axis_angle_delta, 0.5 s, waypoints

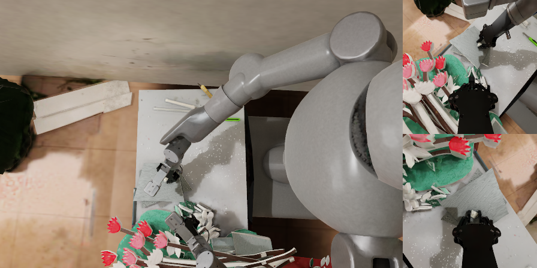R 483 83 56, 24 40 -89, 85 -52 -1, 22. L 404 225 151, 41 -39 -82, -70 -71 -1, 0. Camera 343 85 1283, 1 -15 -99, -100 -5 0

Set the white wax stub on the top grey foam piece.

right position: -0.1 0.0 0.9; rotation: -0.72 0.30 0.62 0.6; gripper: 3.8
left position: 0.0 0.0 0.0
